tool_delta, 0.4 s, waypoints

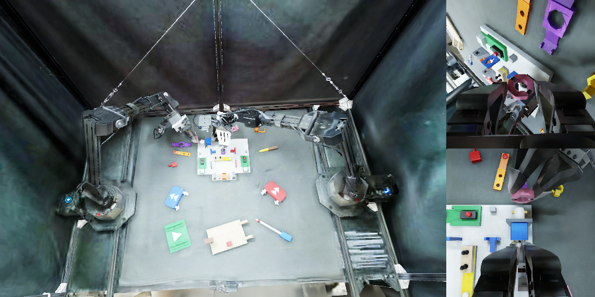R -60 983 518, -49 87 -1, -4 -1 100, 0. L -141 983 521, 54 61 -58, -2 70 71, 31. Camera 1036, -2 90 43, 100 2 0

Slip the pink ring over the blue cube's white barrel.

R500500500 L506507514502501496469
